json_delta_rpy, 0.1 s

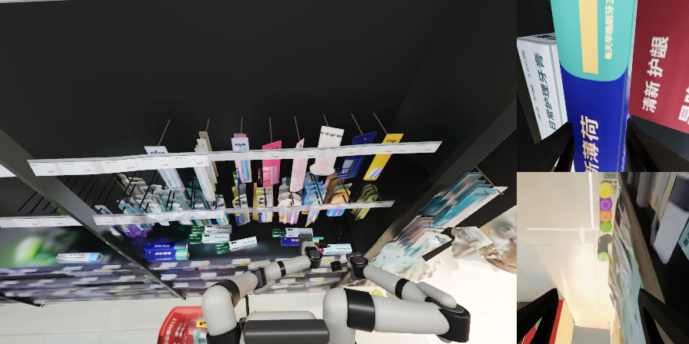R 265 -398 121, -1 -31 -95, 100 -3 -1, 67. L 451 -184 44, 52 0 -86, -86 4 -52, 39. Camera -48 44 1211, 66 0 -75, -3 -100 -3

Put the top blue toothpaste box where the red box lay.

{"right": {"grip": 0.76}, "left": {"position": {"x": 0.3, "y": -0.2, "z": -0.7}, "grip": 0.36}}
